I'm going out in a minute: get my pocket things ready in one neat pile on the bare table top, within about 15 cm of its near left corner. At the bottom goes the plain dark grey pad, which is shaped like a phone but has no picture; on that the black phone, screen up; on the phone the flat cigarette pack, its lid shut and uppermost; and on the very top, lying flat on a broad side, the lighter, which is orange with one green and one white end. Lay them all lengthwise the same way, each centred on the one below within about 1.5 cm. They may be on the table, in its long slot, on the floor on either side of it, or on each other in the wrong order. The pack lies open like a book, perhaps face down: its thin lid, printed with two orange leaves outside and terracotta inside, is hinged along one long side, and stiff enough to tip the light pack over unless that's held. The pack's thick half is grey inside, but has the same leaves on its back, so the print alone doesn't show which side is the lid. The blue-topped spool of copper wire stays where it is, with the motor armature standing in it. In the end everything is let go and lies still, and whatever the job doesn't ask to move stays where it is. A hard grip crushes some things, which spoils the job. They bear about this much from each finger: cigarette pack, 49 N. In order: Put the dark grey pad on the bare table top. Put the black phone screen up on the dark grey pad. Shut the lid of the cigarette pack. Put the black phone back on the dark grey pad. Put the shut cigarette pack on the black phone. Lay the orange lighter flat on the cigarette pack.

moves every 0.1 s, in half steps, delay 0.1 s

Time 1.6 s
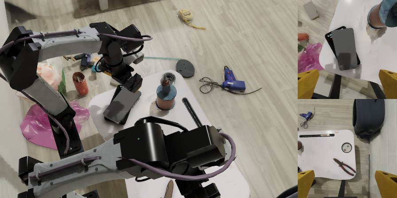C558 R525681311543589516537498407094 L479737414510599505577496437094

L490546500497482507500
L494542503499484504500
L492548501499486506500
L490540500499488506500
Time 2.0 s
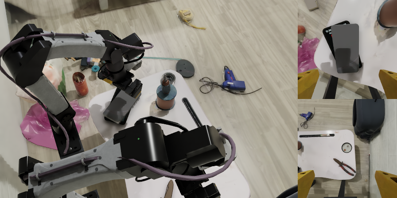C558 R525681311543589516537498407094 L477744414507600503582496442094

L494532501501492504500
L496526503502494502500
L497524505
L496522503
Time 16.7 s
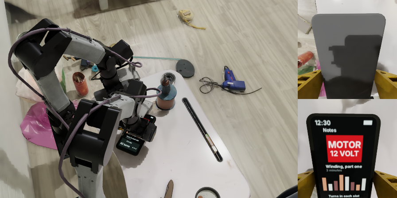C558 R488762372510599505590493457083 L473762419509600503539499408076

R513462494511514504490 L495522470
R509464505512510502490 L490526477
R506464509512506500490 L487530480
R506464509512506498490 L485532480497498505490
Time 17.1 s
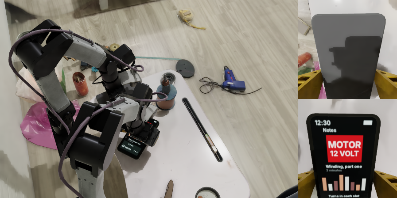C558 R489762370507600505589496454083 L475763418511599504540500408076

R507464509512506496490 L482532478497500507490
R507464509510506496490 L485532480
R507470509508504497490 L485530480
R505482507506502497490 L485524480
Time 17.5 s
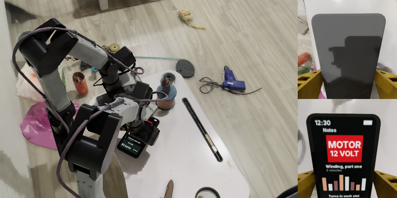C558 R490759371508599508588497452083 L475766417510599504540500408076

R505492507 L485518480
R503494506 L485514480
R503496506 L487514482
R503496504 L487514482
R503496504 L485514482
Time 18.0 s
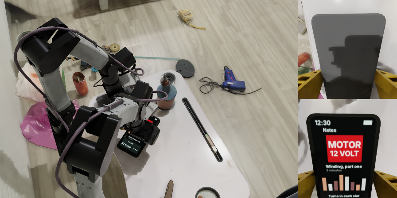C558 R490758371508599509588497452083 L474767417509599504540500408076

R503496504 L487512484
R501498504 L493506491
L497502496
hold
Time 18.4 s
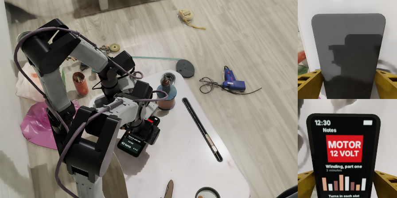C558 R490758371508599509588497452083 L473769415508600503540500408076

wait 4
L497506494498500500490
L494514489494500503490
L490518485493500507490
L488518486491500507490
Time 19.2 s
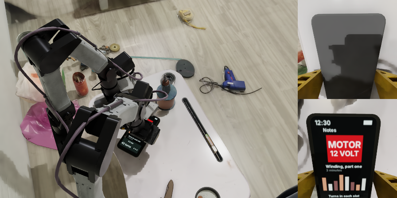C558 R490758371508599509588497452083 L472770414506600502540499408076

L493512491495500505520
L495506495496500503520
L495506495496500503517
L497504494
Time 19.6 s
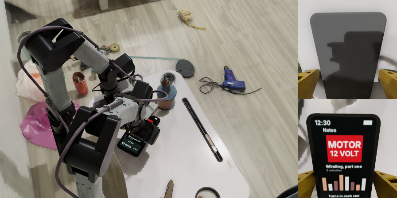C558 R490758371508599509588497452083 L471771413505600500540498408093

L497504494
L497504494
L511486508501500496500
L525470520507500491500
L519446519507498493500
L513422520507498493500
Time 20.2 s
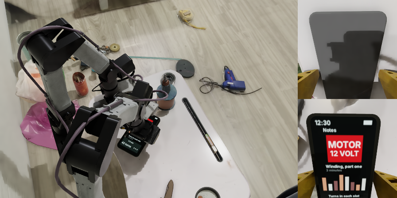C558 R490758371508599509588497452083 L471770413503600499540498408093

L499428543511494492500
L486446563515490492500
L465466574514486496500
L453474576514488500500
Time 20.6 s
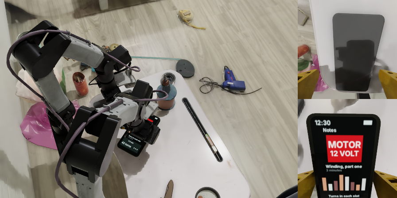C558 R490758371508599509588497452083 L467763418505600502547499412093

R486502525500512502490 L452476580516490499500
R471504549500524502490 L452478582518490501500
R460510567500534502490 L453478586518490501500
R451524560495540505490 L456476592522490499500
